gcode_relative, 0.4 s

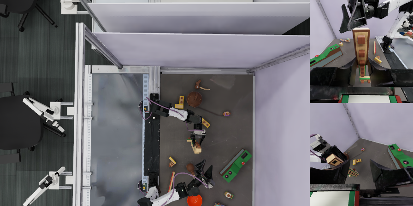R 364 -71 309, 66 75 -2, 69 -62 -36, 68. L 297 43 252, -1 -100 9, -100 2 2, 31. Camera 56 289 2009, -3 2 -100, 100 1 -3

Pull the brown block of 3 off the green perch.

T1 G91 G1 X-12.5 Y18.3 Z-9.6 A1.8 B-8.3 C12.8 S67.0
T2 G91 G1 X0.3 Y0.3 Z0.7 A-0.3 B-0.2 C0.0 S0.0
